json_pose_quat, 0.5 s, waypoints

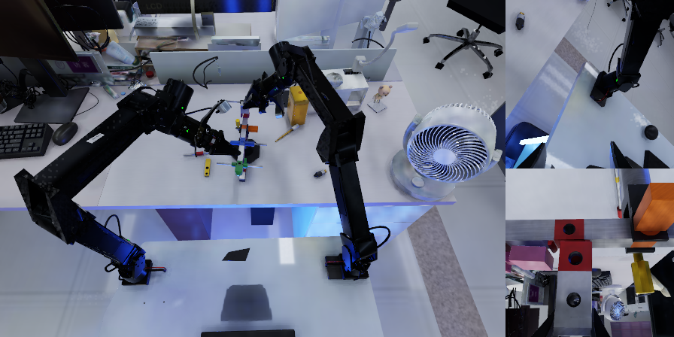R 468 -13 192, 5 72 -69, -99 11 4, 20. L 220 18 274, -17 -85 -50, -65 -28 71, 41. Camera -195 -25 835, 54 0 -84, -3 -100 -1
{"right": {"position": [0.468, -0.013, 0.192], "rotation": [0.282, -0.609, 0.688, 0.277], "gripper": 0.020}, "left": {"position": [0.220, 0.018, 0.274], "rotation": [0.489, 0.795, -0.344, 0.103], "gripper": 0.041}}

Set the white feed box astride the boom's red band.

{"right": {"position": [0.469, -0.012, 0.188], "rotation": [0.286, -0.613, 0.685, 0.271], "gripper": 0.000}, "left": {"rotation": [0.490, 0.795, -0.344, 0.102], "gripper": 0.042}}
